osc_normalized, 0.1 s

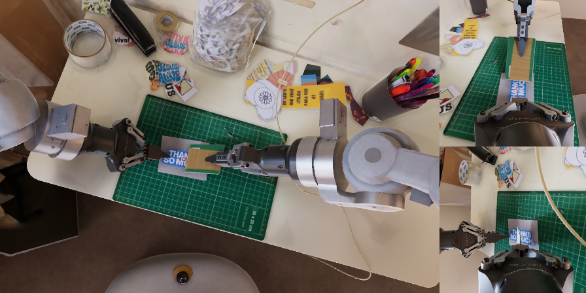R 408 -49 68, 14 70 -70, -12 -69 -71, 2. L 420 31 25, -7 -73 -68, -100 9 0, 0. Camera 303 2 700, 20 -11 -97, -2 -99 11

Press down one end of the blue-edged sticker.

[0.000, 0.000, 0.000, 0.000, 0.000, 0.000, 1.00, 0.002, 0.007, -0.001, 0.002, 0.002, 0.004, 1.00]
